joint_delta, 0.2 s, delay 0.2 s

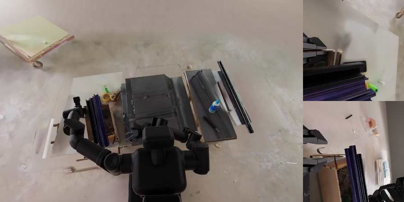R joints -32 -15 64 -117 -23 54 33, 246 208 50, -16 83 -53, 99 14 -7, 34. L joints 94 121 55 -50 114 29 0, 529 616 -36, 47 15 -87, 27 -96 -3, 5. Camera -144 43 1265, 50 -3 -86, -5 -100 0

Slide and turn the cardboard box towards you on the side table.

R501509509515504493494499 L471479501402472494525495
